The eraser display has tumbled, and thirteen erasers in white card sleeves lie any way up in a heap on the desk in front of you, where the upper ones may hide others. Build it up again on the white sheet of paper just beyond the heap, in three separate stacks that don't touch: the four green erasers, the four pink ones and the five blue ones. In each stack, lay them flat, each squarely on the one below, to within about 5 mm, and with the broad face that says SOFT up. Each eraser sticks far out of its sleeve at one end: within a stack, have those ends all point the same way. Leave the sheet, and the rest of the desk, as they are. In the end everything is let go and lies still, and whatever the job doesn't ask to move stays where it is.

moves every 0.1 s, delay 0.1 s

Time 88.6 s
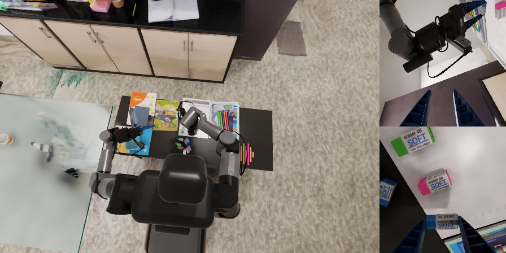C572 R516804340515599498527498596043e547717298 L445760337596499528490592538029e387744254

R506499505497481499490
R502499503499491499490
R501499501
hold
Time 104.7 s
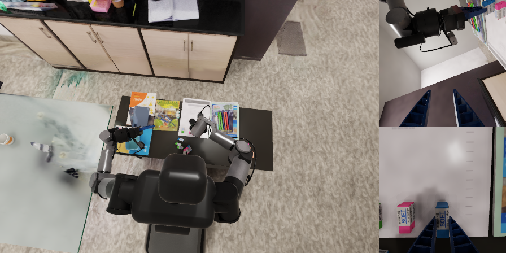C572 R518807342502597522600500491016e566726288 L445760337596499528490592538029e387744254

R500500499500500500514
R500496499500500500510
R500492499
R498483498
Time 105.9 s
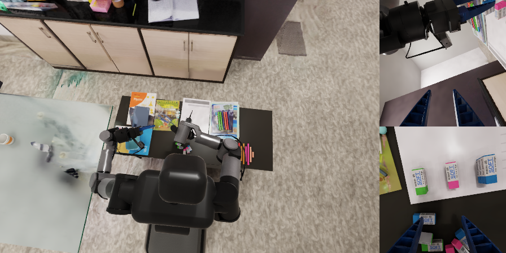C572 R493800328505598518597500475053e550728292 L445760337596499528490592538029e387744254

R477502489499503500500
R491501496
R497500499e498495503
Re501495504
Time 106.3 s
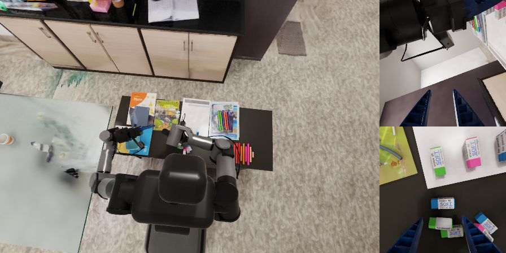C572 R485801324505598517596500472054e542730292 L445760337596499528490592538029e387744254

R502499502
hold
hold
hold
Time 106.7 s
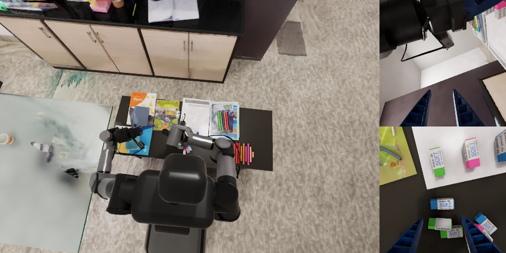C572 R485801325506598517596499471054e542729292 L445760337596499528490592538029e387744254

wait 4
R500506501
R500512502
R502522503
R502528504
R503526503e496503498
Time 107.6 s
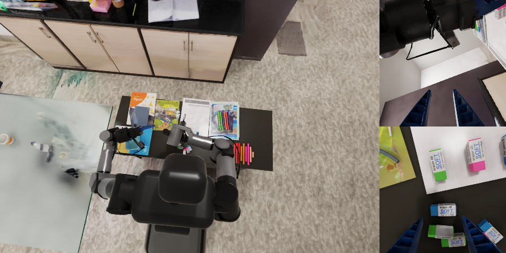C572 R485806326505598517596500472054e542730292 L445760337596499528490592538029e387744254

R502520501e496500500
R501511501
R500505501
R500502500
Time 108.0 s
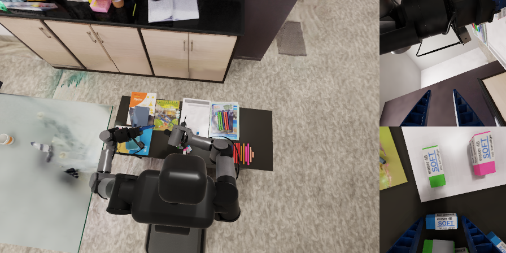C572 R486813327506598517596499471054e541731291 L445760337596499528490592538029e387744254

hold
hold
hold
R500501500500500500480
R500501500500500500480
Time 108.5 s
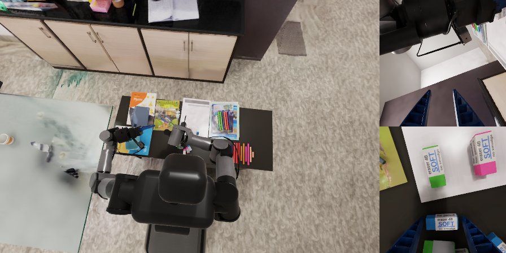C572 R486813327506598517596500471046e540731291 L445760337596499528490592538029e387744254

R500501500500500500488
R500500500500500500491
R500500500500500500491
R500500500500500500491
hold
R500499500
R501493500500498500490
R501486500
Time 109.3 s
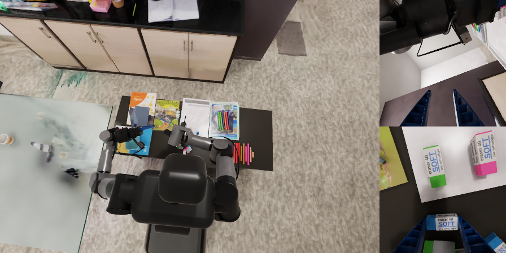C572 R486813327506598517596499472043e541730292 L445760337596499528490592538029e387744254

R507480505499487500490
R513477509497476499490
R524479515497464499490
R529482518497455501490
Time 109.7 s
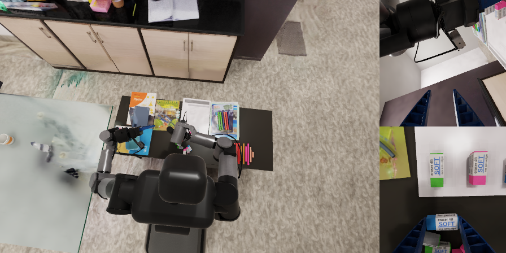C572 R491807328502599514600498499043e547726294 L445760337596499528490592538029e387744254

R534484520498452501490
R534485519499452501490
R532486518500455502490
R521491512501473501490
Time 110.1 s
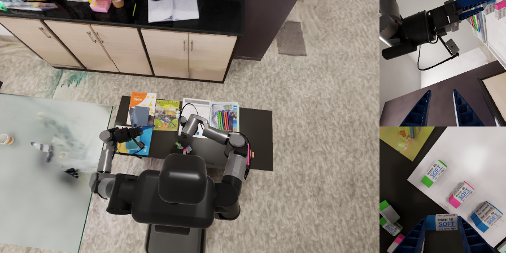C572 R503801334492599508576500565043e560718295 L445760337596499528490592538029e387744254

R521491513501474502490e516496496
R513492508500477502490e511499496
R521491512501475502490
R522490512502463504490
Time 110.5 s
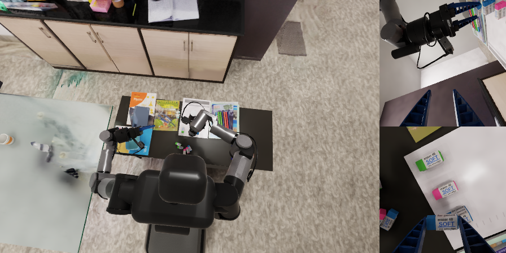C572 R511798338487599505544501590043e566716294 L445760337596499528490592538029e387744254

R522491513502472503490
R514492510502484502490
R504495505501493501490
R501497503
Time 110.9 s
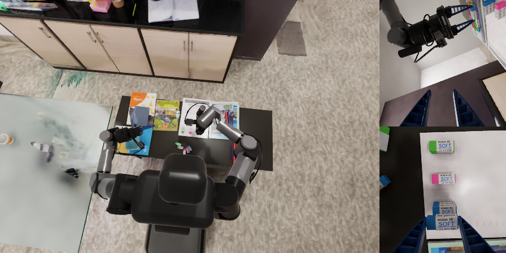C572 R518796341483598502510500600043e571713293 L445760337596499528490592538029e387744254

R498498501
R498498501
R498498501
R499498501
R499498500
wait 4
R501504500
R501508500
R501516500500501498490
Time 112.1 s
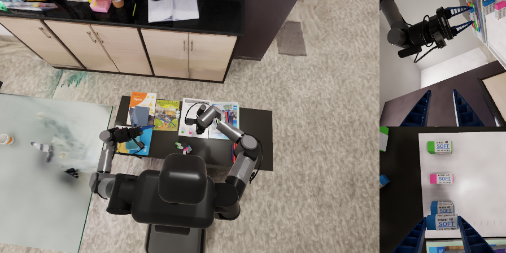C572 R518795342482598502510499600043e570713293 L445760337596499528490592538029e387744254

R501522499
R500520498
R501515498
R500509499
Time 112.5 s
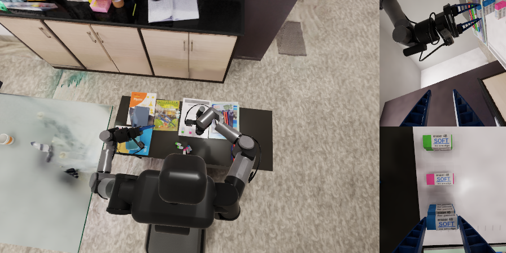C572 R518802342484599503511499599043e569716293 L445760337596499528490592538029e387744254

R500506499
R501504499
R501503499
R501502499
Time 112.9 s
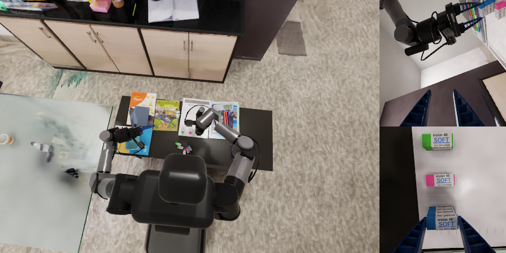C572 R518803342484599503511499599043e568717293 L445760337596499528490592538029e387744254

R501502499
R501502499
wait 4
R500500500500500500514
R500500500499500500512
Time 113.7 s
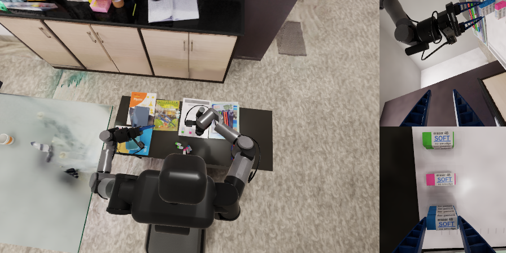C572 R518804342484599502511499599044e568717293 L445760337596499528490592538029e387744254

R500496500499500500508
R500491500
R499481498501499499500
R498475495501498499500
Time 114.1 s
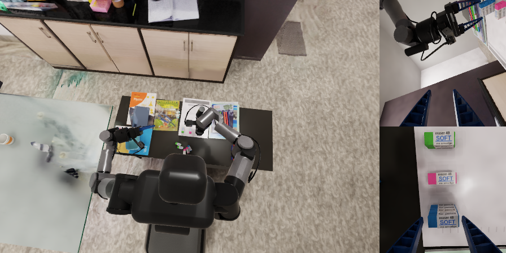C572 R519801341485599501511500599054e569716293 L445760337596499528490592538029e387744254

R489480481502491498500
R482489467502486496500
R474500450501481495500
R471506444501478494500
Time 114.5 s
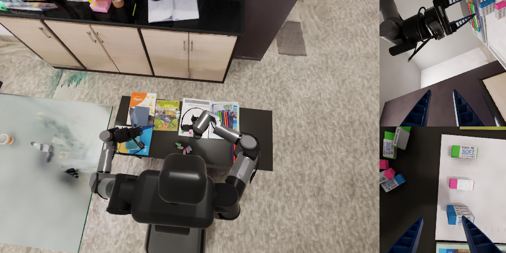C572 R513796332489599502497498600054e570714293 L445760337596499528490592538029e387744254

R470508442500478494500e483515501
R472507446500479494500e478517502
R479505460500485496500
R486504474500490497500
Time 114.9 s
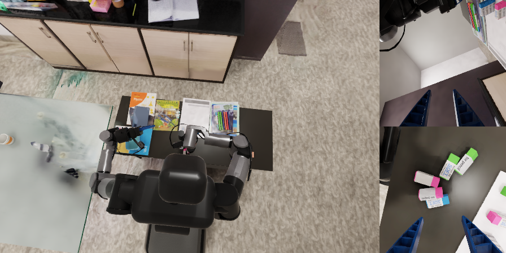C572 R501799309498600500467499594054e564718294 L445760337596499528490592538029e387744254

R495502490500496498500
R498500496
R500499500
hold
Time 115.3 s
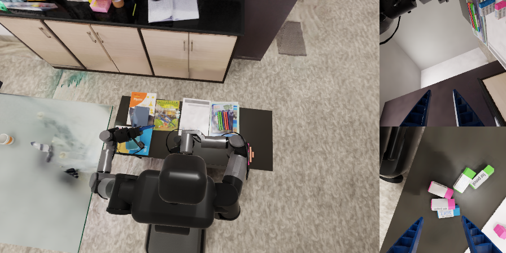C572 R499799306499600500463499593054e561719294 L445760337596499528490592538029e387744254

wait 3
R503503504500497500500
R506506508500495500500
R509516511499495500500
R509523511499494500500
R507526506499497499500
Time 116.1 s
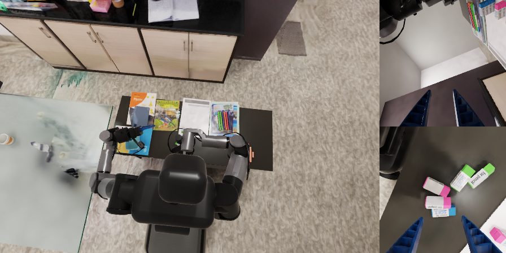C572 R501803310499600500456499590054e562720294 L445760337596499528490592538029e387744254

R503525501
R500519498
R501514498
R501508500
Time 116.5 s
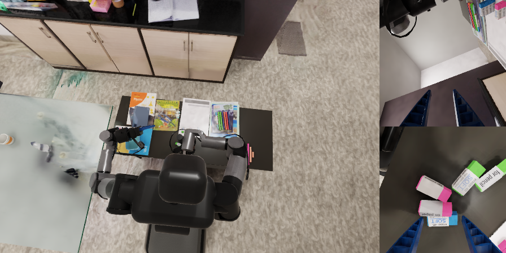C572 R502812311499600500455500589054e561723292 L445760337596499528490592538029e387744254

R501505500
R500503500
hold
hold
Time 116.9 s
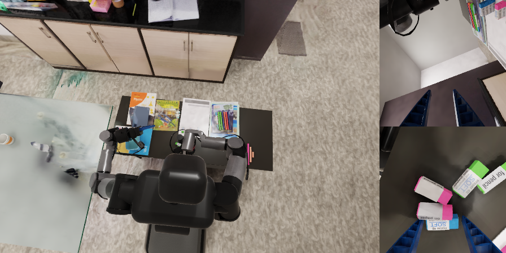C572 R502813311499600499455500589054e560724292 L445760337596499528490592538029e387744254

hold
hold
R500500500500500500480
R500500500500500500480
R500500500500500500488
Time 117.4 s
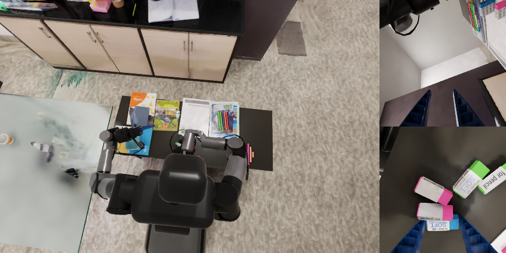C572 R503814311499600499455500589044e560724292 L445760337596499528490592538029e387744254

R500500500500500500491
R500500500500500500491
R500500500500500500491
R500499500
R500498500
R500490500
R500482500
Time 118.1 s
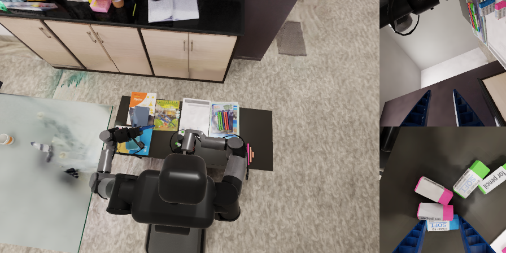C572 R503813310500600499455501589043e561723292 L445760337596499528490592538029e387744254

R501477505501510501490
R502476508501520501490
R505482512501534500490
R506488515501545500490
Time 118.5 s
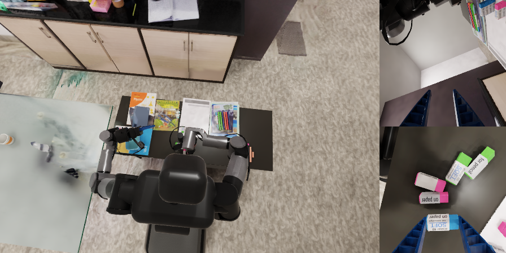C572 R504804312499600500483500598043e563721293 L445760337596499528490592538029e387744254

R508492517500550500490
R508492517500552500490
R507492516500552500490e499512494
R507493516500551500490e499512494
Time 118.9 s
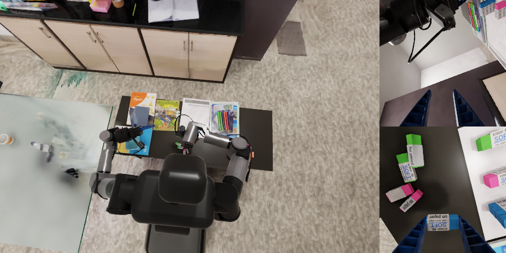C572 R507802318500600501547499588043e563723292 L445760337596499528490592538029e387744254

R506494515500552501490
R507493516500552501490
R507493516500552501490
R507493517500552500490
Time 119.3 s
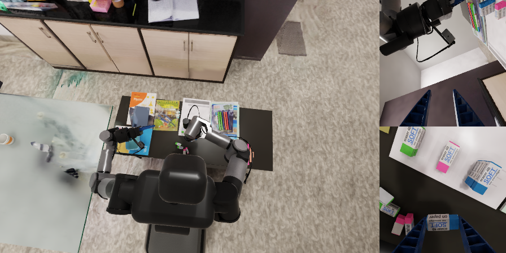C572 R510799324501600500595499530043e562726290 L445760337596499528490592538029e387744254

R507493516500552500490
R507492517500552500490
R507493517500551500490e499496503
R507493517500551500490e500495503
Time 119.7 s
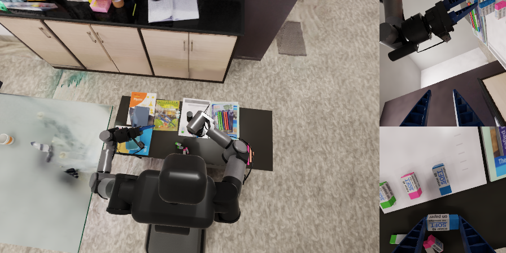C572 R513796332501600499584499446043e561727290 L445760337596499528490592538029e387744254

R509492518501551500490
R508491518501552500490
R506493516500549501490
R506493515500546501490
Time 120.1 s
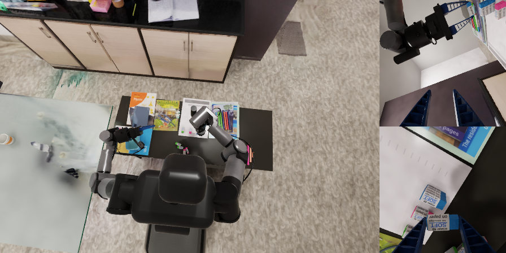C572 R517794338501600500533499405043e560727291 L445760337596499528490592538029e387744254

R505495511500532500490e501493504
R503497507500519500490e503490505
R503497505500509499490
R501498502
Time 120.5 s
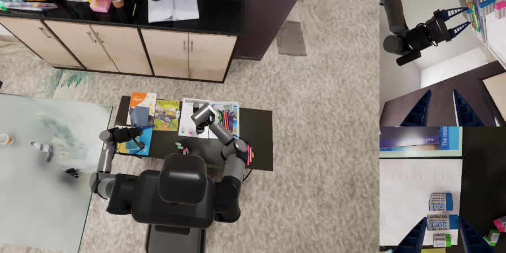C572 R518792342501600499492499400043e559725292 L445760337596499528490592538029e387744254

hold
hold
hold
R500504500
R500508500
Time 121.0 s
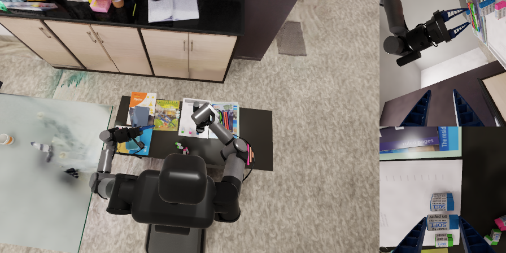C572 R519792342501600499490499400043e559725292 L445760337596499528490592538029e387744254

R500516500501500500490
R500521499
R501519498e502501499
R501514499e502498501
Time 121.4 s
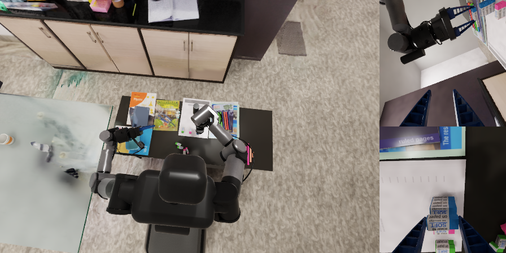C572 R518799342500600499490499400043e559726291 L445760337596499528490592538029e387744254

R503507501
R501503500
hold
hold
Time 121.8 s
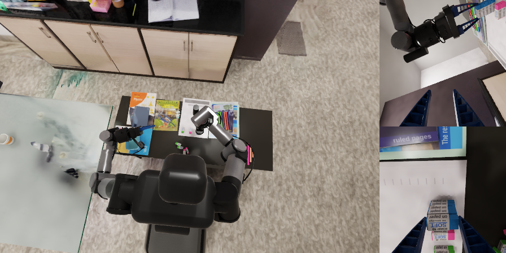C572 R518801342501600500490500400043e559726291 L445760337596499528490592538029e387744254

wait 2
R500500500500501500514
R500500500500501500511
R500495500500500500508
R500491500
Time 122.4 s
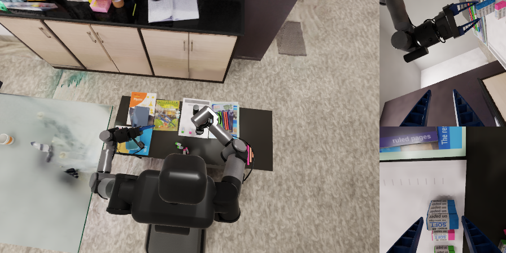C572 R519801342501600499490499401053e559726291 L445760337596499528490592538029e387744254

R496482499501496500500
R492475497501493500500
R475482486500477501500e498488507
R461493477500463501500e490491508
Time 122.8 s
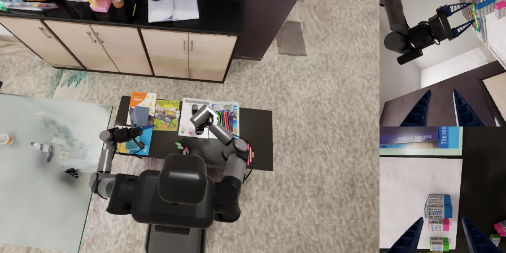C572 R514794339501600499506499400053e558724292 L445760337596499528490592538029e387744254

R451504468500452500500
R445509463500447500500
R444511462500447500500
R447511464500449500500
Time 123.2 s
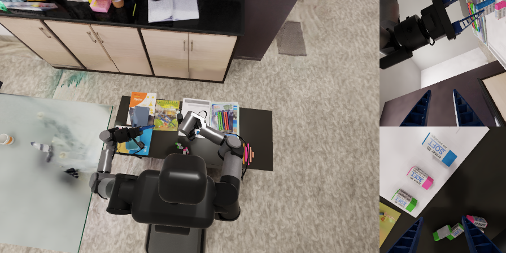C572 R496796327501600500564499423053e552723295 L445760337596499528490592538029e387744254

R462507475500464500500
R475504484500478500500
R490502494500491500500
R496500498
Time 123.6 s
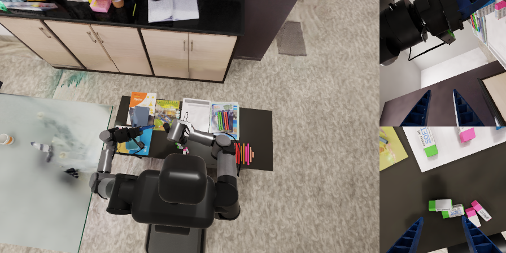C572 R482799318501600500592499460053e542724296 L445760337596499528490592538029e387744254

hold
hold
R500506501
R500512501
R500521499
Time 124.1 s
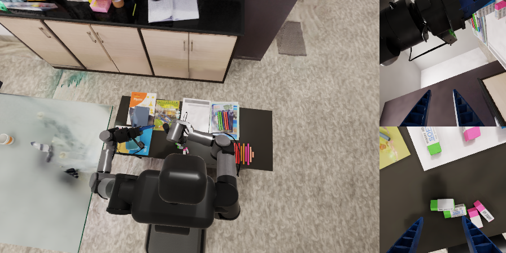C572 R482801318500600500592500461053e541724295 L445760337596499528490592538029e387744254

R500527499
R500525498
R500519498
R500511499
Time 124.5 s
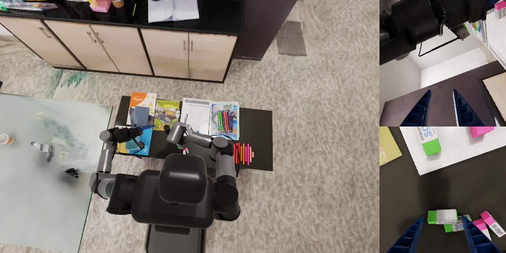C572 R482811318500600500592500461053e540727293 L445760337596499528490592538029e387744254

R500506499
R500502499
R500501499e499496502
Re499496503
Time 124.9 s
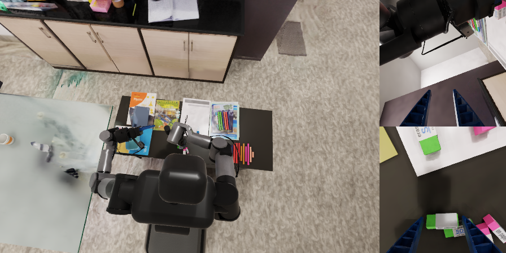C572 R482812318500600500592499461053e539728293 L445760337596499528490592538029e387744254

hold
hold
hold
hold
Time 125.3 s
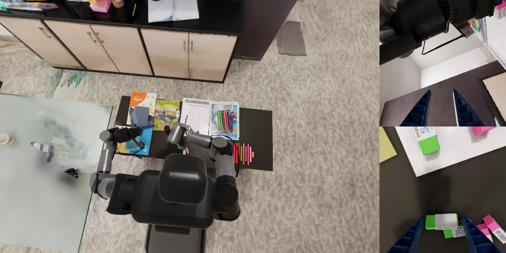C572 R482812318501600500592499461053e539727293 L445760337596499528490592538029e387744254

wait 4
R500500500500500499480
R500500500500500500480
R500500500500500500488
R500500500500500500490
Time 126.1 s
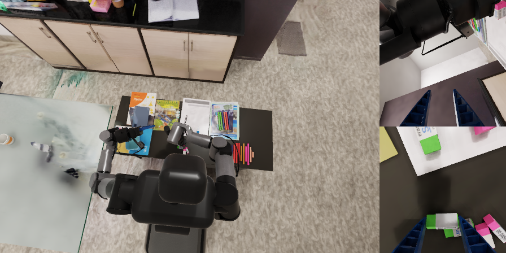C572 R482812318501600500592499461044e540727294 L445760337596499528490592538029e387744254

R500501500500500500491
R500501500500500500491
R500499500
R500497500
R501484501501503502490 L506501499500502500500
R503472503503507504490 L511501498500503500500
R509455509506521513490 L529501495500508500500
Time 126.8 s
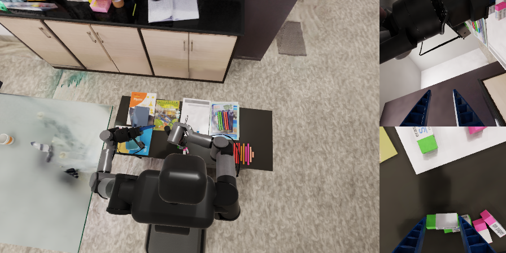C572 R482808318499600501591501458044e544726293 L447761337596499527490592538029e387744255

R515443513509533521490 L544501492500512500500
R522436516507540528490 L558501490500515500500
R523434514504543533490 L563502489500516500500
R526436515500542534490 L562501489500516500500
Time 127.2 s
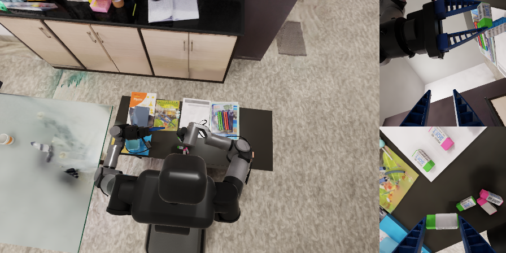C572 R488785323472594518554531422044e568725287 L465762333599500510496592538029e392746262

R525439513497538535490e553512445 L557501490500515500500
R520456510496527526490e533512456 L540500493501511500500
R514473506497517517490 L526499495501507500500
R506487503499508508490 L511500498500503500500e510503506
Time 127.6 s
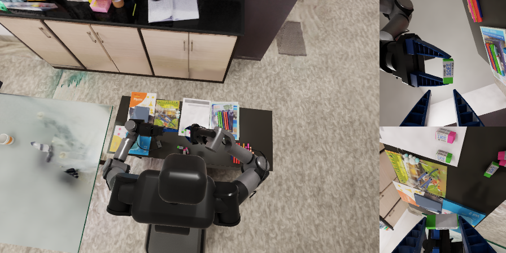C572 R496764328448578534497539408044e587728270 L484762330600500492503592539029e400748271

R503496501500502502490 L505500499e507503502
hold
hold
hold
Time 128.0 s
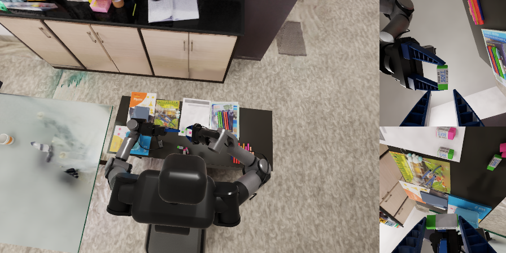C572 R497762328446576536492538408044e588729267 L486762329600500491504592539029e402749272

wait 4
L505500500
L510500499
L518500498
L522500497
L520499497
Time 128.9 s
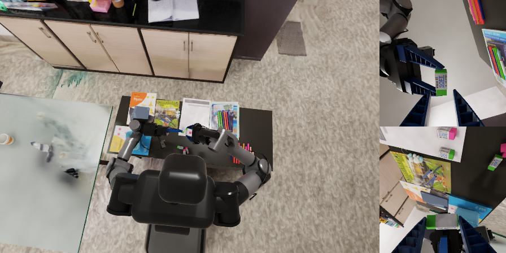C572 R497762328446576536492538408044e588728267 L490762329600500491503592538029e404749272

L515499498
L509500499
L505500499
L502500499500500500480
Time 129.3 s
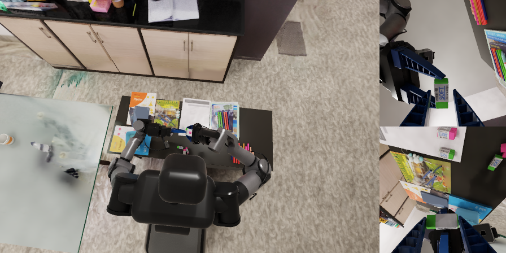C572 R497762328446576536492538408044e588728267 L495762328600500491504592538029e406750272

L502500499500500500480
L501500499500501500489
L501500499500501500493
L501500499500500500494
